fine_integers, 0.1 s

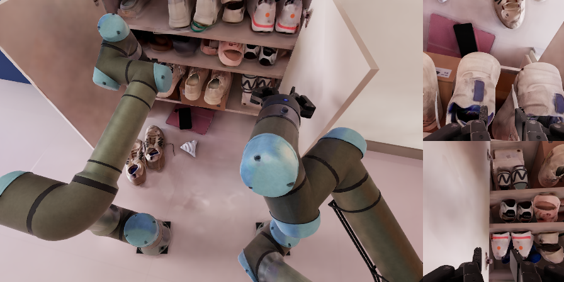R 245 -169 685, 87 -32 -37, 35 94 0, 35. L 585 286 463, 49 1 -87, 0 100 2, 34. Camera -139 7 1063, 53 0 -85, 1 -100 0
24527,-16880,68492,3436,19319,-2338,3483,58480,28627,46343,83,26247,224,3372

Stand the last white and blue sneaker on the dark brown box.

24533,-16880,68486,3438,19326,-2332,3426,52946,31033,47156,42,26236,232,3352
